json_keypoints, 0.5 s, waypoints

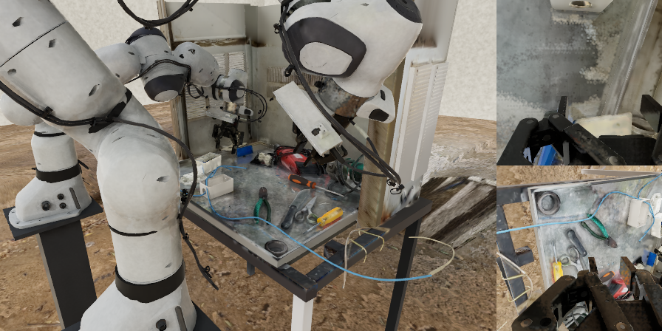R 336 -359 275, 18 57 -80, 0 82 58, 32. L 652 332 27, -20 6 -98, -30 95 12, 81. Camera -192 -783 520, 61 70 -37, 75 -66 0
{"right": {"points": [314.3, -427.2, 371.7, 335.7, -380.1, 260.4, 335.5, -337.8, 290.4]}, "left": {"points": [675.3, 325.1, 144.2, 636.7, 380.0, 32.6, 666.7, 284.4, 20.8]}}

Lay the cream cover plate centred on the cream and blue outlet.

{"right": {"points": [315.0, -428.2, 371.2, 335.5, -380.1, 260.0, 335.5, -337.8, 290.7]}, "left": {"points": [683.4, 327.7, 131.7, 645.1, 382.1, 19.7, 675.1, 286.1, 8.6]}}
